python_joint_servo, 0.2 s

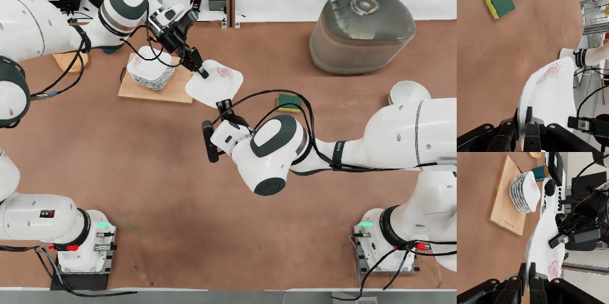R joints 87 2 -18 -129 -95 138 37, 338 39 308, 83 33 -44, 43 10 90, 9. L joints 0 26 -29 -97 -42 103 30, 465 96 293, -51 -65 -57, -40 -41 82, 10. Camera -92 7 1032, 36 1 -93, 0 -100 -1
right.servo_j([1.518, 0.041, -0.317, -2.244, -1.652, 2.416, 0.651])
right.gripper.move(0.009)
left.servo_j([-0.005, 0.452, -0.504, -1.698, -0.730, 1.795, 0.525])
left.gripper.move(0.010)

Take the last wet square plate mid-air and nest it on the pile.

right.servo_j([1.515, 0.043, -0.320, -2.242, -1.653, 2.417, 0.652])
right.gripper.move(0.000)
left.servo_j([-0.006, 0.460, -0.504, -1.694, -0.723, 1.788, 0.533])
left.gripper.move(0.000)
